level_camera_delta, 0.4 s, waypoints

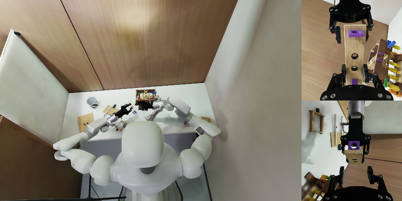R -117 1044 587, -89 43 16, -39 -90 20, 49. L -185 1078 608, 81 -20 55, 34 93 -16, 34. Camera 1298, -2 85 52, 100 3 0

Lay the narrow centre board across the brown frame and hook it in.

R500500500500500500501 L512496502496499494466
